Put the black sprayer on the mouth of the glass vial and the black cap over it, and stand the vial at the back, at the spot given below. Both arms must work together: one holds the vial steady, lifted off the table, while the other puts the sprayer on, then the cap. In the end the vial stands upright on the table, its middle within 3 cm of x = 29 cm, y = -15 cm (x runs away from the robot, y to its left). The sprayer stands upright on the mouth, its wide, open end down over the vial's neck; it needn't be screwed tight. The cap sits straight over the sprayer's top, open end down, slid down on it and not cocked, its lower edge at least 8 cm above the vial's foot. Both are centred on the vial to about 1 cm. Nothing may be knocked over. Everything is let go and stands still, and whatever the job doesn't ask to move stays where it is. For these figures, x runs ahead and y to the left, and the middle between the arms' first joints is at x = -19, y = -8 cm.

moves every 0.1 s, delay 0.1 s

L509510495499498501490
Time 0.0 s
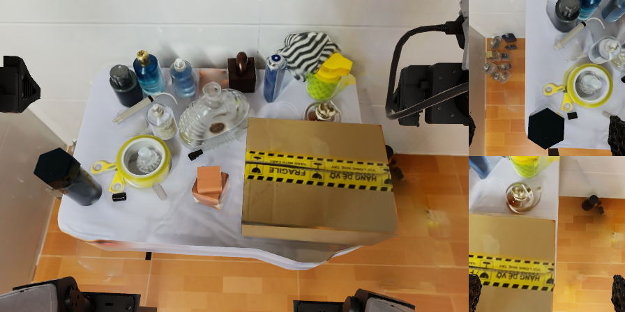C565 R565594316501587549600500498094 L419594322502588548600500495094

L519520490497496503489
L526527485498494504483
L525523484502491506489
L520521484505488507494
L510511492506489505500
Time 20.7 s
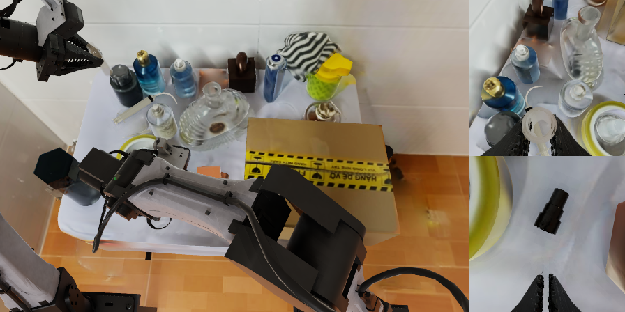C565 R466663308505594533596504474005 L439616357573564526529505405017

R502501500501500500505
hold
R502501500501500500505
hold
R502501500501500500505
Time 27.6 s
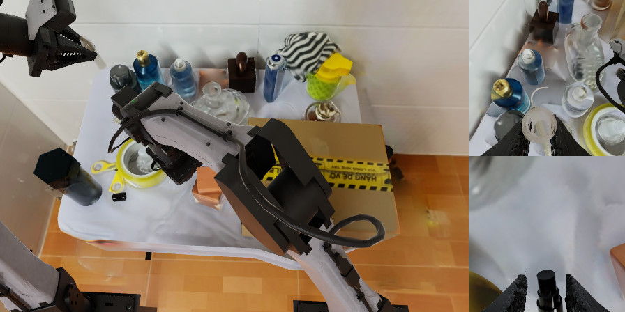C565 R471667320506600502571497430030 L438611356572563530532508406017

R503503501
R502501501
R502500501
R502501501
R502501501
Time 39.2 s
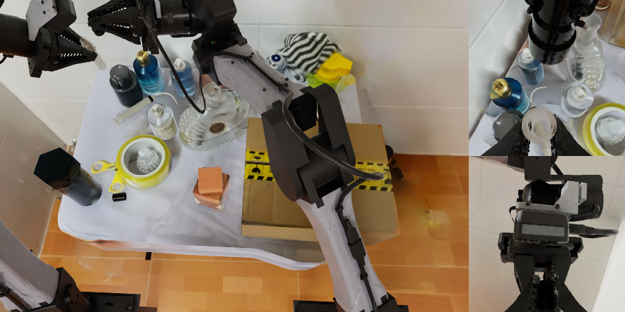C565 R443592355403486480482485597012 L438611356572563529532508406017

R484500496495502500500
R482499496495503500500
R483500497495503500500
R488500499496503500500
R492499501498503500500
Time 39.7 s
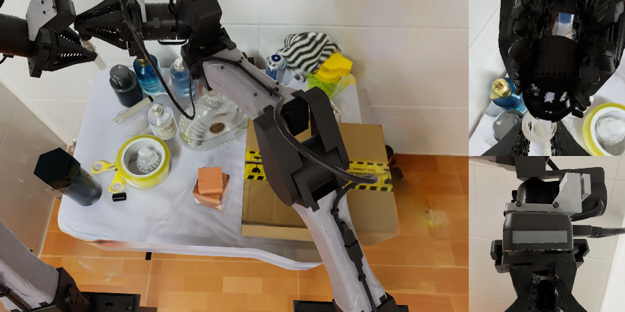C565 R436593353403485483484492598012 L438611356572563529532508406017

R496501501
R497503501501502499500
R498505500502501498500
R498507499503500497500
R498508498503499497500
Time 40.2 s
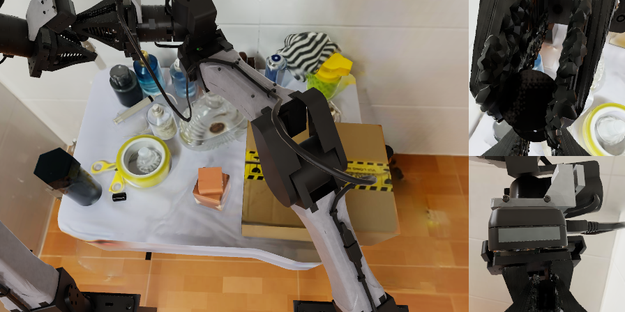C565 R435594354402486485486494599012 L438612356572563529532508406017

R499508498503499497500
R500507499503499497500
R501506498503499498500
R501504498503499498500
R501504498502499498500
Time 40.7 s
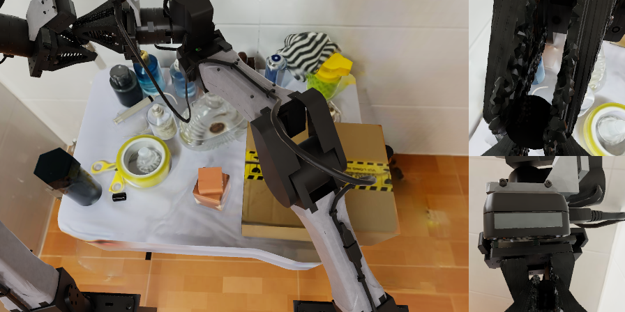C565 R435596354402488485486493599012 L438612357572563530532508406017

R501504498
R502503498
R502503498
R502503498
R502502498
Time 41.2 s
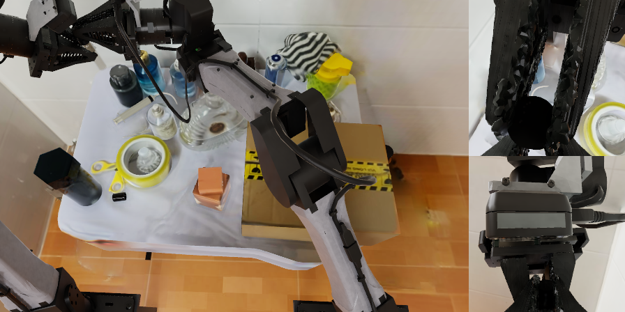C565 R435596354402488485486491599012 L438612357571564530532508406017

R502501498
R502501498 L501498500
R501500498 L501497500
R501500498 L501497499
L501497500
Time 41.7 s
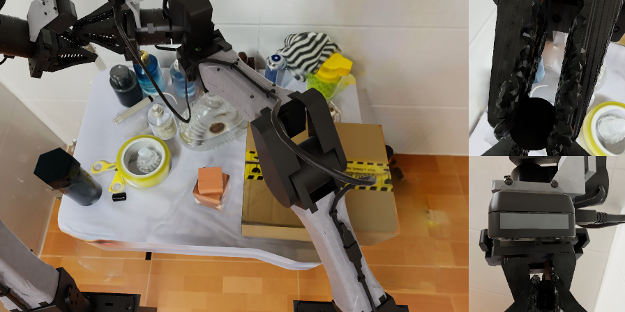C565 R435597354402489485486491599012 L437612356571564529532507406017

L501497500
R501500498 L501497500
R501500498 L501497500
L501497500
L501497501
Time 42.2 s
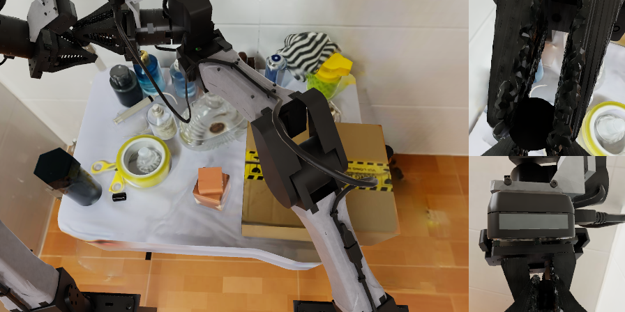C565 R435597354402489485486491599012 L438612356571564529532507406017

L501497501
L501497501
L501497501
L500497501
L500497501
L500497501
L501497501
L500497501
R500500499 L500497501
R500499499 L500497501
R500499499500499500533 L501497501
R500499500500499500533 L501497501
R500498501500500501519 L500499501
R499495503501502502500 L497503500
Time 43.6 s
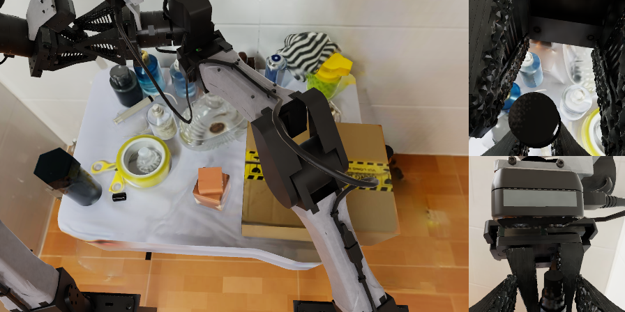C565 R435598353402491482483494598044 L438611356573561529532507405017

R499493504502502503500 L497504499499499503490
R499494504502502503500 L497504499499499503490
R502493504502502503500 L497504499499499503490
R503493504503501503500 L497504499499499503490
R508493506502501502500 L497504499499499503490
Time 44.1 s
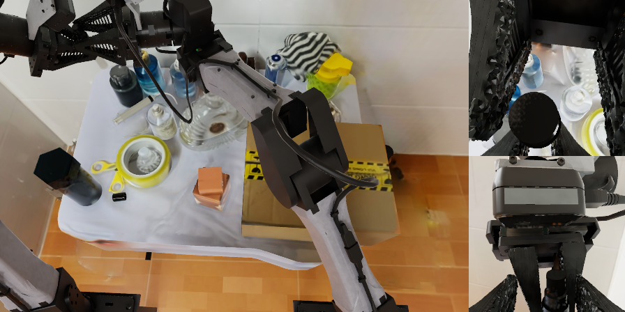C565 R435598352402491482482495598044 L438611356573562529532507405017

R513494507502500502500 L498503499
R521494510502499501500 L499502499
R528494512502498501500
R535494514503499501500
R539494514504500501500
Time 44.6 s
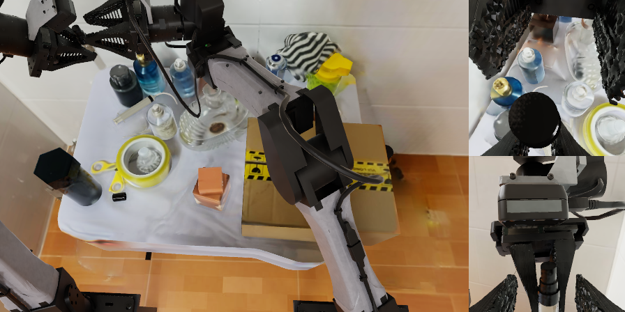C565 R442596356402490481482495598044 L438611356571564530533508406017

R528498507509506499500
R516503499512511497500 L500502499
R505502488517514494500 L500502499
R498494484523516493500
R496496481526516490500
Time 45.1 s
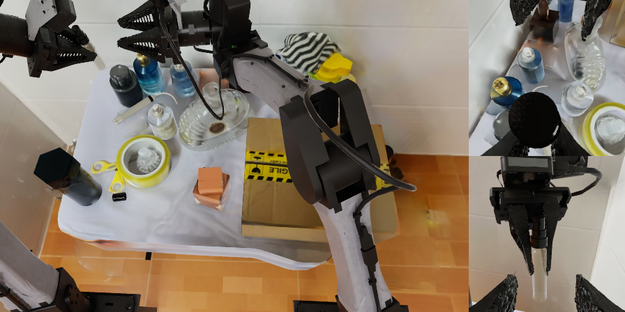C565 R451602357400497492492489599044 L438612356571564530533507406017

R495506481525515487500
R498516481523514483495
R502522483521514480495
R504523481520512477500
R506520479520510476500
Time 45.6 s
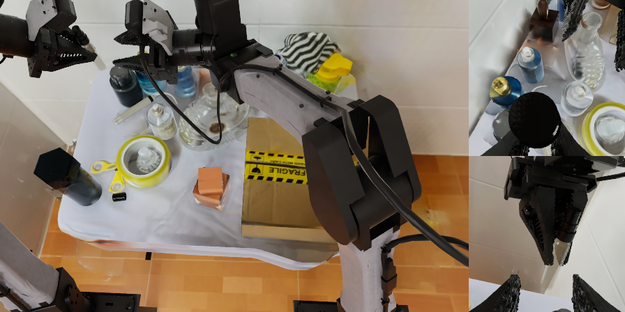C565 R450607349402517509503467594039 L438612356571564529533507406017

R505520476519507475500
R506522473517506474500
R505525471514504472500
R504527470512503471500
R503528469510501471500
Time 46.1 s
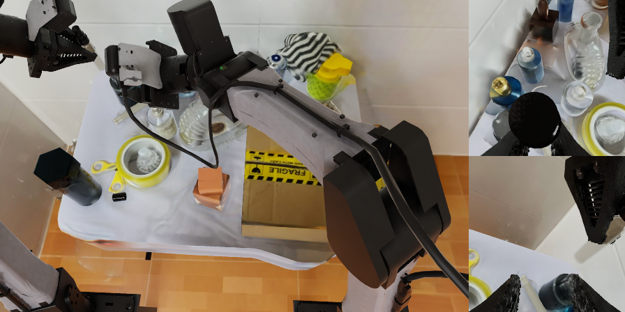C565 R449618337414547519493453588039 L438612356571564529533507406017

R503528468508500470500
R501527467506499471500
R500522468504499471500
R497519470503498473500
R496523471502498473500
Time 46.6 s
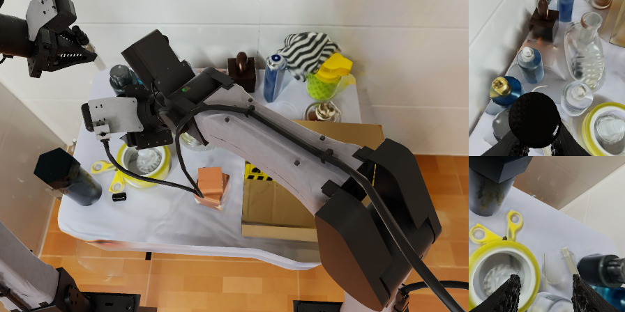C565 R447627325432571519477455586039 L438612356571564529533507406017

R499526480500499478500
R501535478498499477500
R501536476498500476500
R499526480499499481500
R496527475499499480500
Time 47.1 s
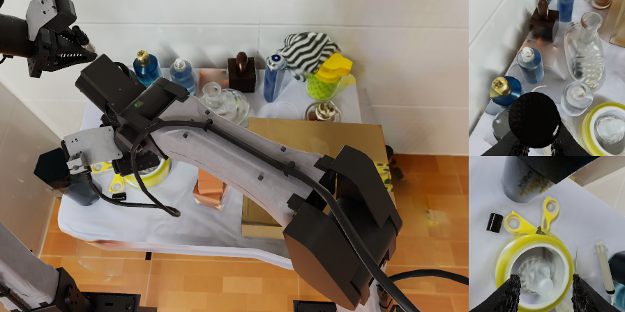C565 R444638315453587516464465586039 L438612356571564529533507406017

R498530475499500479500
R498528479499500481500
R500531482499500483500
R502529488500501486500
R501525494500501489500
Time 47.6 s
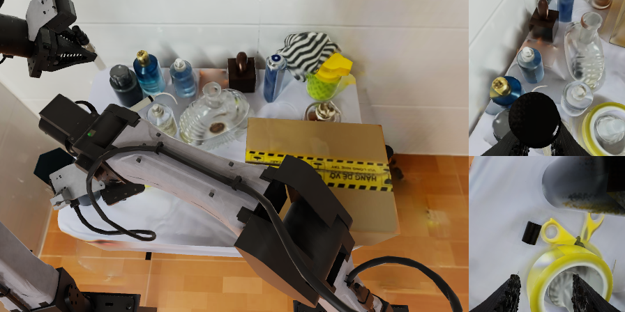C565 R443648307470595514456474586039 L438612356571564529533507406017

R499522495501501491500
R498514496501500494500
R498511497501500496500
R497510499500500497500
R496512500
